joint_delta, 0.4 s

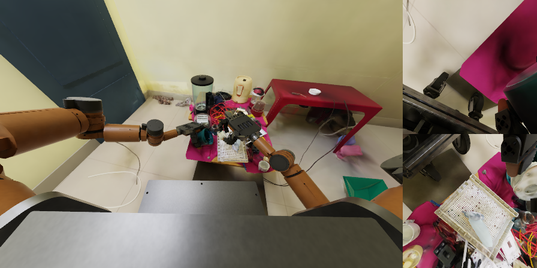R joints 105 -111 87 93 -165 9 -27, 559 -135 173, 7 36 -93, -100 7 -5, 39, tips -92 -74 148, -110 -130 146, -71 -130 145, -37 -90 42, -19 -109 34. L joints -149 -72 -10 69 33 -23 55, 585 9 57, -48 -33 -81, 87 -25 -42, 44, tips -96 53 164, -120 139 136, -77 138 145, -37 90 40, -18 109 33. Torso joints 19. Base. Camera 97 -2 693, 67 1 -74, 2 -100 0

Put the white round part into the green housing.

R490500484394496361531499t500500500i499499500m500500500r500500500l500500501 L572482418464596546494494t500500500i499501500m499501500r500500500l500500500 T536 B500500500
